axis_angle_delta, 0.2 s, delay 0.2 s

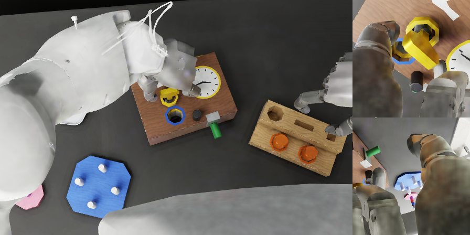R 363 -234 210, -11 13 -98, -77 -64 0, 40, tips -50 -73 198, -47 -119 197, -22 -77 97, -3 -81 92, 17 -86 82. L 476 25 110, 11 18 -98, 13 -98 -17, 55, tips -50 70 198, -48 135 198, -17 81 98, 1 83 91, 21 85 83. Camera 196 38 899, 27 -3 -96, -10 -99 0

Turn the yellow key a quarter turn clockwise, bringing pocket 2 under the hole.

right position: 0.0 0.0 0.0; gripper: 4.2; thumb: 0.0 -0.1 0.0; index: 0.0 0.0 0.0; ring: 0.0 0.0 0.0
left position: -0.1 0.0 2.1; gripper: 5.8; thumb: 0.0 0.0 0.0; index: 0.0 0.0 0.0; middle: 0.0 0.0 0.0
